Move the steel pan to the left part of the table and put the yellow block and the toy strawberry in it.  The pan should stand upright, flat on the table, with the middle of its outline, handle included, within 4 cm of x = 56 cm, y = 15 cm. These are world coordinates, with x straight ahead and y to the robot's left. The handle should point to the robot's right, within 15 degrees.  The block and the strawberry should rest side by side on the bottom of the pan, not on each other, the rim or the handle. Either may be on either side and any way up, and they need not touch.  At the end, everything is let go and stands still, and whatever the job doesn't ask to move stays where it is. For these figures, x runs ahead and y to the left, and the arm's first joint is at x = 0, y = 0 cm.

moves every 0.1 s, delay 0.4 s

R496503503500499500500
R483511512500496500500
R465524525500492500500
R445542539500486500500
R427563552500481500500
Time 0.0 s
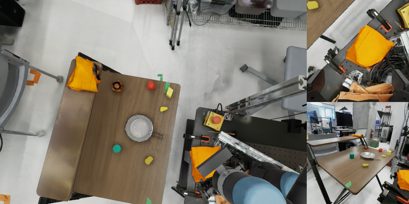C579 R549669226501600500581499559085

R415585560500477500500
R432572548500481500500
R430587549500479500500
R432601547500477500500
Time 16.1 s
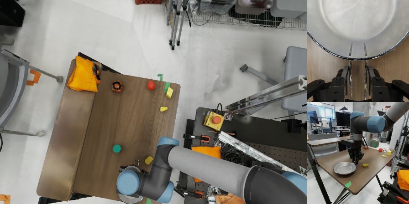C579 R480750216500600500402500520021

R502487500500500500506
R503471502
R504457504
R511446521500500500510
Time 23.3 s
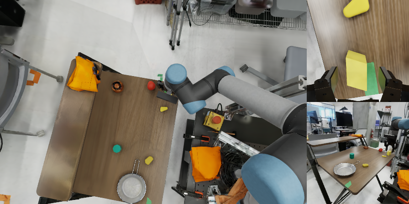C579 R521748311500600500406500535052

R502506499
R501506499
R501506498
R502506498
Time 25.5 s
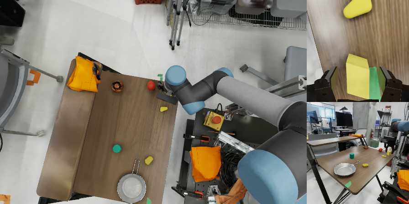C579 R521751311500600500406500534044

R484441466501500501475
R485453468501500501475
R488466475
R492480484
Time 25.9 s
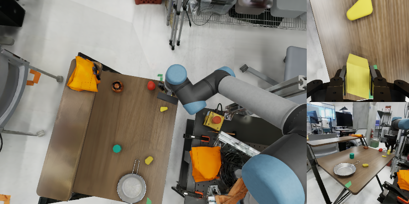C579 R522746310501600499406501534025

R495488492
R497493496
R498495498
R499496499
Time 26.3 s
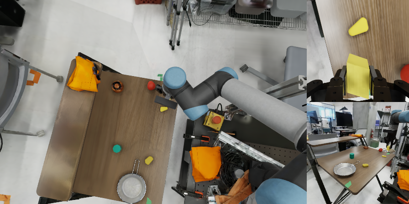C579 R519735303500600500406500534025

R499498499
hold
hold
hold
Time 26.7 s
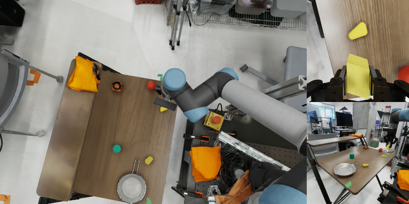C579 R518733302500600500406500534025

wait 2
R495501495
R481501478
R460502452
R439503419
R421504385
R434503402
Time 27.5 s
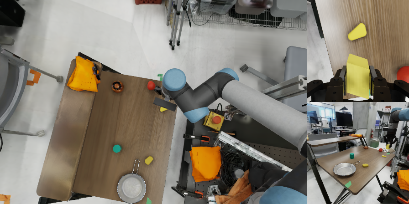C579 R517733301500600500406500534025

R431504378
R451503408
R448504381
R449504357
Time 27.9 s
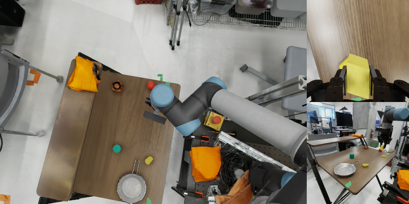C579 R502733281500600500406500534025

R459503380
R464504361
R476503398
R481503384
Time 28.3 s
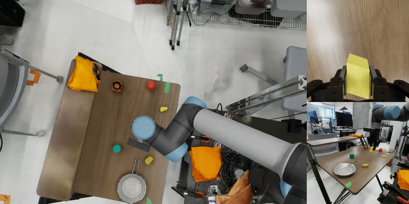C579 R491734258500600500406500534025

R487504380
R492503382
R496503401
R498502432
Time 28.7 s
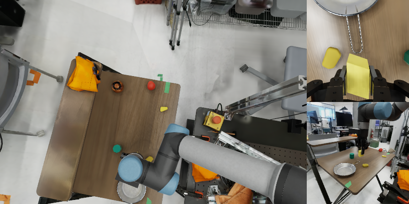C579 R482735227500600500406500534025

R499502459
R499502479
R499501490
R498501496
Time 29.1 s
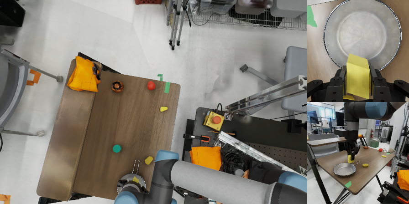C579 R480735200500600500406500534025

R498501499
R498501500
hold
hold
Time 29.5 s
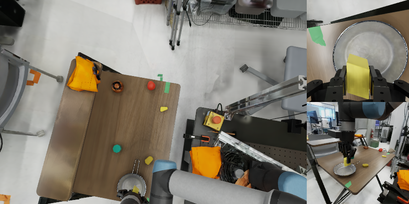C579 R480735192500600500406500534025

hold
hold
hold
hold
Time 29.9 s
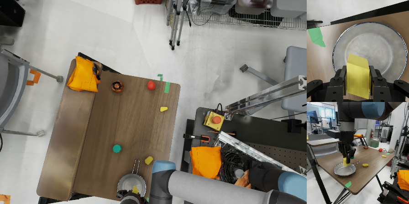C579 R480736192500600500406500534025

R500506501
R499512501
R499518501
R499522501
R501518500
R502520500
R502521500
R503523500
R503525500
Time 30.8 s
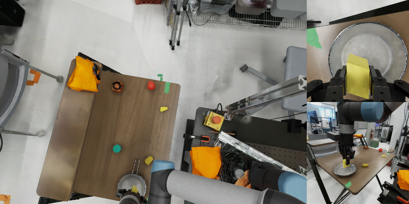C579 R479739192499600500406499534025

R503526500
R503523500
R503520500
R503515500500500499515
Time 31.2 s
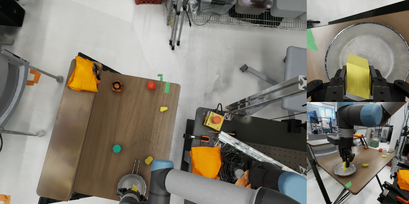C579 R479743192499600500406499534025

R503511500500500499515
R503507500500500499515
R503504500500500499515
R503496500500500499515
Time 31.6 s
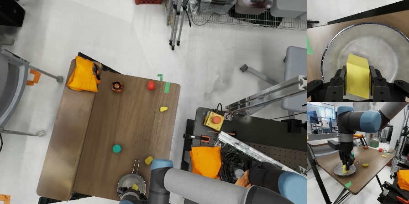C579 R479749192499600500406499534025

R503489500
R503474502
R502460504
R503450521500500500526
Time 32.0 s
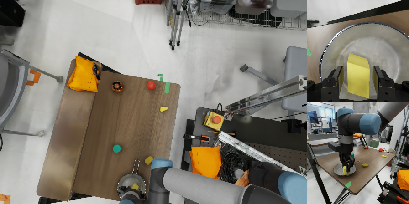C579 R479750192500600500406500534039

R505444538500500501526
R504455535500500501526
R503467528500500501526
R502480517500500501518
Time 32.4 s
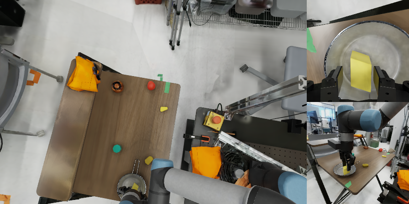C579 R480744193501600500406501534040

R502488509
R501493504
R501495502
R501497501
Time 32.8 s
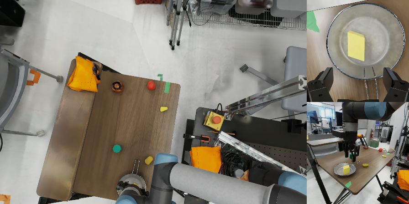C579 R481735201500600500406500534066

R501498500
hold
hold
hold
